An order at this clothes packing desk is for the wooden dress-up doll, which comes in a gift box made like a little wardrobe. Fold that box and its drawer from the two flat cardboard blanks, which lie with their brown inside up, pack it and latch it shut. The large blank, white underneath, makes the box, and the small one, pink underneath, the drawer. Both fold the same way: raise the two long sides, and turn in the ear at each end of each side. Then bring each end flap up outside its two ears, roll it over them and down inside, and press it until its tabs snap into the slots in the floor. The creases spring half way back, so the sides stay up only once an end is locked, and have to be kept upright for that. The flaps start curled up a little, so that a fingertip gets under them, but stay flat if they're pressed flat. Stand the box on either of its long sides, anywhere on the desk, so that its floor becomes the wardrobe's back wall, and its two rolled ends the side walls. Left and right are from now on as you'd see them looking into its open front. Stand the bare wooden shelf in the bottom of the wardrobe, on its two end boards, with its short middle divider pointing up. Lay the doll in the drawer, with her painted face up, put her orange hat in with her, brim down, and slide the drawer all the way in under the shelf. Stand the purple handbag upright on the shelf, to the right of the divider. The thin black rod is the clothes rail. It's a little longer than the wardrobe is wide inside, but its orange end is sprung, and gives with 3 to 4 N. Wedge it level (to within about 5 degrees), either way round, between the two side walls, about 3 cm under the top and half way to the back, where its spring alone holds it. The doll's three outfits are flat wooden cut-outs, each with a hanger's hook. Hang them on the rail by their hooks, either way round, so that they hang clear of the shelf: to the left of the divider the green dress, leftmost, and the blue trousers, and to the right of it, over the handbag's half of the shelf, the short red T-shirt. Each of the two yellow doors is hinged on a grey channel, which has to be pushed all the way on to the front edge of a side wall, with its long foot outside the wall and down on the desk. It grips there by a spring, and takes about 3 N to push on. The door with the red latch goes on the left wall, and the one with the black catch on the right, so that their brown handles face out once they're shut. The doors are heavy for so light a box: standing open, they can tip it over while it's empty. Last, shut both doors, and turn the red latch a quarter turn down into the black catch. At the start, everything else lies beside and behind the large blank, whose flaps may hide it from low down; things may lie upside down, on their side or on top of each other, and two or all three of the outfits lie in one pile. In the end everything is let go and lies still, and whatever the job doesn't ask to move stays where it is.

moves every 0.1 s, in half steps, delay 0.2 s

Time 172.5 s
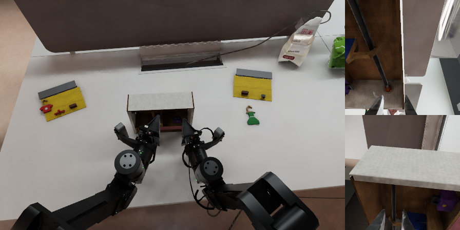C560 R504658341467488594498599513017 L490650338536505593502400504021

R500496498 L500496498
R500496498
R500496500
R500496500
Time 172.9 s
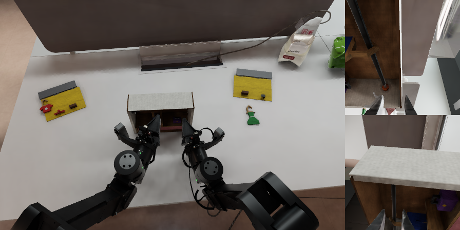C560 R504658341467488594498599512017 L490650338536503593501400503021

hold
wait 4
R490494523 L510500523500502500500
R482490545 L517500542
R487500537498502498500 L513500535
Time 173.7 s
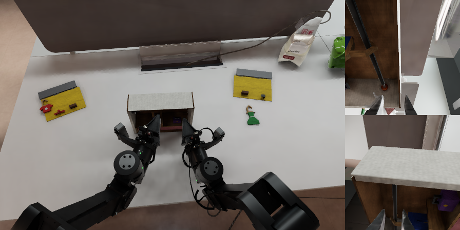C560 R504656341467487593497599513017 L490649338536503593500400503021

R487516531494502496500 L509504531498502502500
R487514533 L509502533
R487510533 L511504531
R492512527 L508504525498502500500
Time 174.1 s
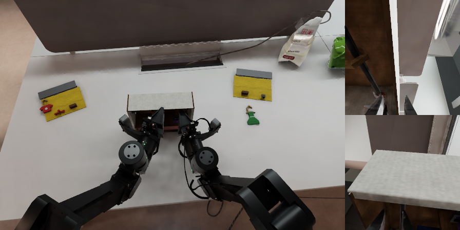C560 R501653348468485594496599515017 L493649345537502593500400502021

R492514523 L503502514
R492514519 L500502506
R495514518
R495512516
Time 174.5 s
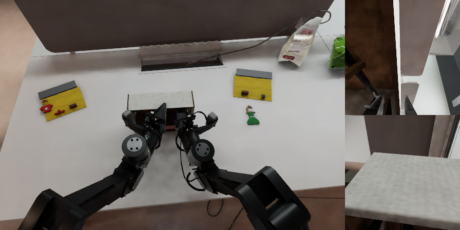C560 R500653353469485594496599515017 L494650348539502592500400502021

R495514512
R496514506
R498514502 L500498502498500500479
R498514502 L500500502500500500479
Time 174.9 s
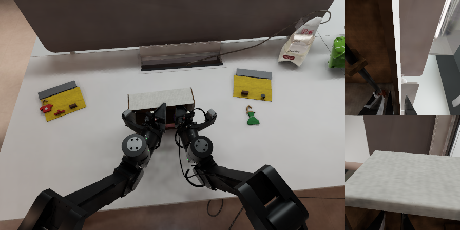C560 R499653355469485594497599514017 L494650348539502592500400502021

R498514502 L500500500500500500491
R498514502 L500506500
R498510502 L498506500
R498504502 L498506500
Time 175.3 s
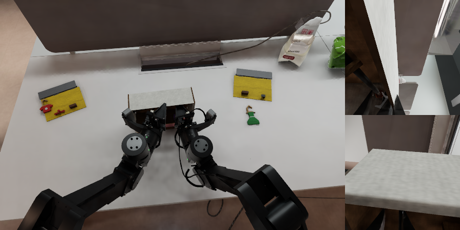C560 R499654355469486594497599514017 L494649349539502592500400502003

R500502500 L498512500
L500518500
L500516500
R500500500500500500484 L498514500
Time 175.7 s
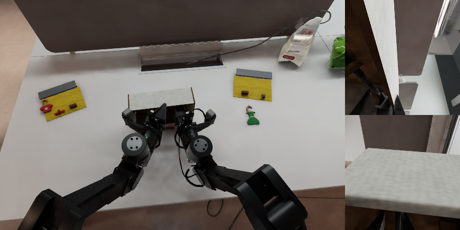C560 R499654355468487594498599513017 L495649349539501592500400501003

R500500500500500500484 L498514500
L498514500
L498514500
L498514500
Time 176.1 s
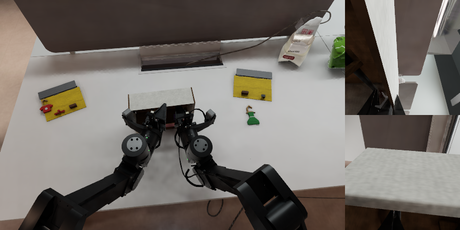C560 R499655355468487594498599513000 L495649349539501592500400501003

L500514500
L500512500
L500512500
L500512500
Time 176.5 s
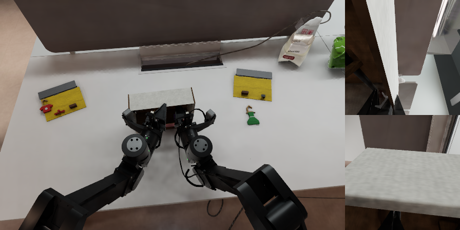C560 R499655355468487594498599513000 L495649349539500592500400500003

L500512500
L500510500
L500510500
L500510500
L500510500
L500510500
L500510500
L500510500
L500510500
L500510498
L500510498
L500510500
R502500496 L500510500
R503502492 L500510500
R500502494502500500514 L500510500
R500496496504500502510 L500510500
R498498498502500502514 L502510498
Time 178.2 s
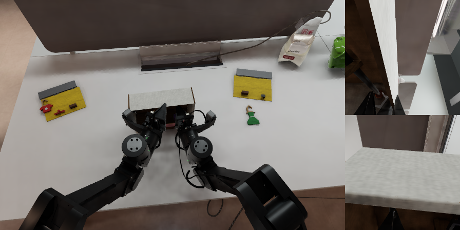C560 R499656355468488594498599512002 L495649349539500592499400500003

R498504498502500500507 L502508498
R498502504502500500505 L500508500
R495498510 L500510500
R495492512 L500510500
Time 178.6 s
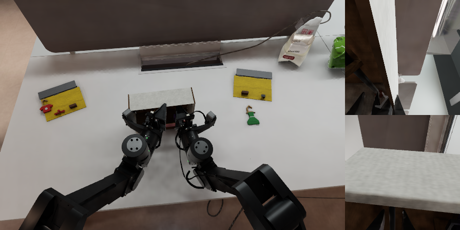C560 R499657355468487594498599513017 L495649349539500592499400500003

R497494512 L500510500
R497498514 L500510500
R495498512 L500510500
R496500506 L500510500
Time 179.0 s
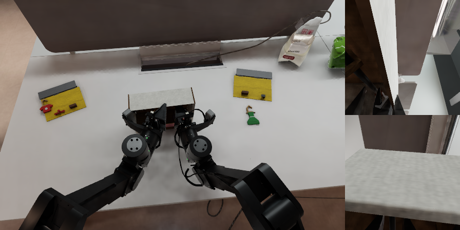C560 R498656357468486594497599514018 L495649349539500592499400500003

L500510500
R498500500500500500482 L500510500
R498498500500500500482 L500510500
R498498500500500500494 L500510500
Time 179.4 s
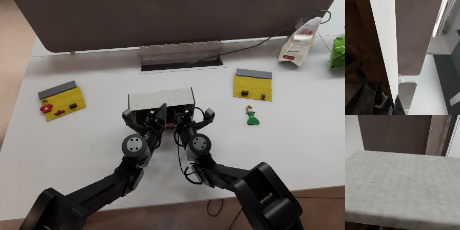C560 R498656358468486594497599514012 L495649349539500592499400500003

R498500500498500500495 L500510500
R498500500498500500495 L500510500
R500500500500500500495 L500510498
L500510498
L500508500
L500510500
L500510500
L500510500
L500510500
L500510500
L502510498
L502510498
L500510500
L500510500
L500510500
L500510500
R500498498500502500495 L500510500
R500498494500504500495 L500510500
R501496492500506500495 L500510500
R501494490500508500495 L500508500
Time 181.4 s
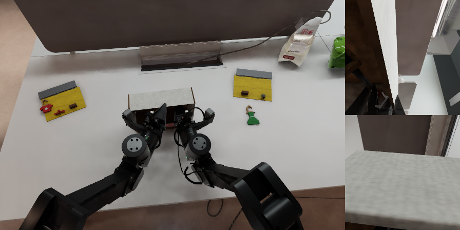C560 R498656358469487594497599513006 L495649349539500592499400500003

R503494490500508500495 L500510500
R503492490500508500495 L500510500
R502492494 L500510500
R500492496 L500510500
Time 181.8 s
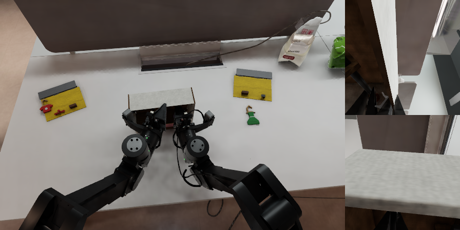C560 R499656356472487595498599513006 L495649349539500592499400500003

R500492498 L500510500
R500492498 L500510498
R500492498 L502510498
R500492498 L500510500
R500492500 L500508500
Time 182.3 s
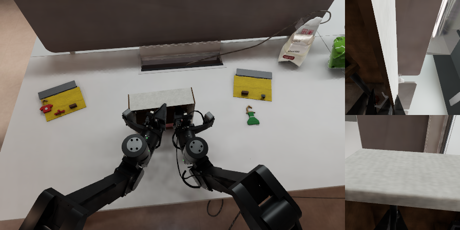C560 R499656356474488596498599512006 L495649349539500592499400500003

R500494500 L500510500
R500494500 L500510500
R500494500 L500510500
R500494500 L500510500
R500496500 L500510500
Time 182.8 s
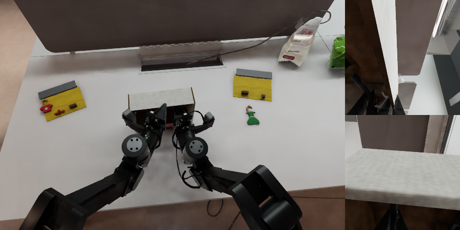C560 R499656356474488596499599512006 L495649349539500592499400500003

R500496500 L500510500
R500496500 L502510500
L500510498
L500510500
L500510500
L500510500
L500510500
R504498500 L500510500
R506498500 L502510498
R510498501 L502510498
R514498503 L500510500
R512500503 L500510500
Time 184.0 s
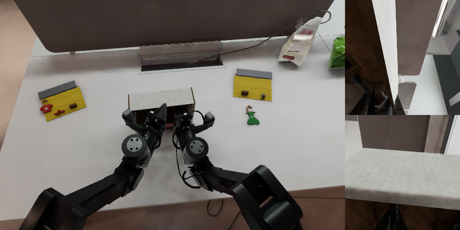C560 R499656355474488596499599512006 L495649349539500592499400500003

R512502505 L500510500
R512502505 L500510500
R512502505 L500510500
R512500505 L500510500
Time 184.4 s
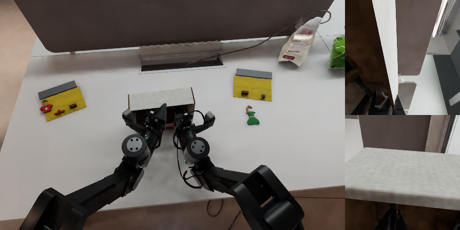C560 R499655355472487595499599513006 L495649349539500592499400500003

R511500507500506500495 L500508500
R509500507500508500495 L500510500
R505500506500508500495 L500510500
R507500509500510500495 L500510500
R509504509500510500495 L500510500
R511510507498510498495 L500510500
R511512507498508498495 L502510498
R511512507498506498495 L502510498
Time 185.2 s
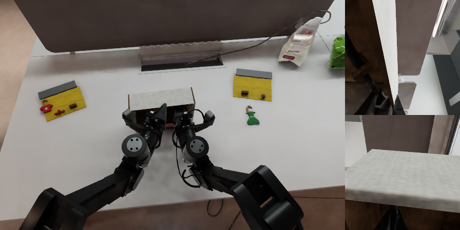C560 R499654356475486596498599514006 L495649349539500592499400500003

R510512505498506498495 L500510500
R506512502496504498495 L500510500
R506510502 L500510500
R506510502 L500510500
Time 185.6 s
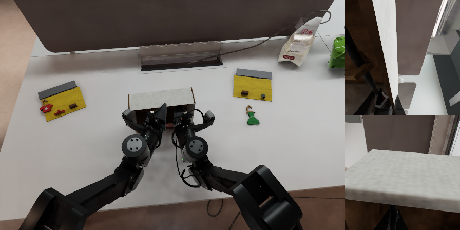C560 R499654356475485596498599515006 L495649349539500592499400500003

R506510502 L500510500
R506510502 L500510500
R506510502 L500510500
R506510502 L500508500
R504508502 L500510498
R504506502 L500510500
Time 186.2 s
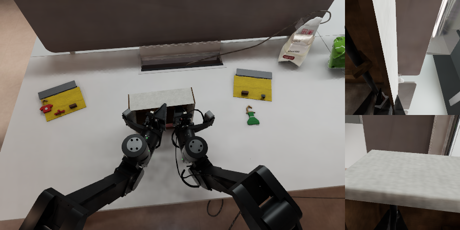C560 R499654356476486596499599514006 L495649349539500592499400500003

R504502500 L500510500
R504502500 L500508500
R504502500 L500508500
R504500500 L500508500
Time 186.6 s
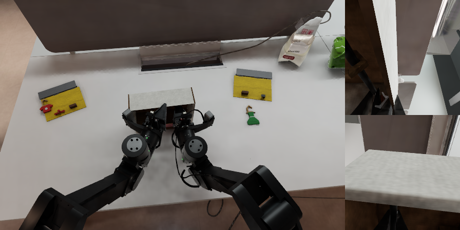C560 R499655356476487596499599513006 L495649349539500592499400500003

R504502500 L500508498
L500508498
L500508500
L500510500
L500510500
R498498500 L500508498
R494498500 L500508498
R492498499 L500510500
R488498499 L500510500
R490498499 L500508500
R492498499 L500508498
R492500499502498500514 L500508500
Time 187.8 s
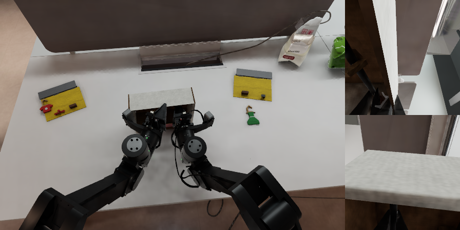C560 R499655356477487597499599513006 L495649349539500592499400500003

R492498499502498500510 L500508500
R490498497502496500506 L500508498
R475492492502488500500 L500508500
R469492489502488500500 L500508500
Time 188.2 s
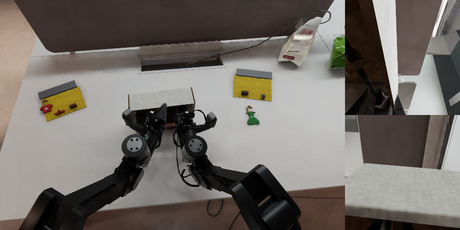C560 R503656358483488598500599512015 L495649349539500592499400500003

R478494494502492500500 L500508500
R492494497 L500508500
R498496500 L500508498
L500508498
